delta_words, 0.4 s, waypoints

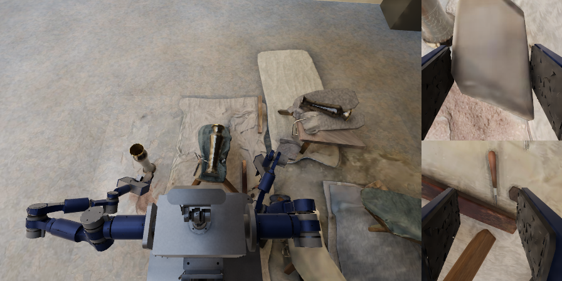R 291 1330 490, -3 100 -5, 39 -3 -92, 37. L -418 1275 454, 21 83 52, 94 -3 -34, 50. Camera 1502, -1 87 50, 100 1 0

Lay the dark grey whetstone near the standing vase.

R right 11 down 63 tipnear 1 ccw 6 tipright 1 close 1 L left 46 down 84 near 15 tipaway 1 ccw 10 close 40
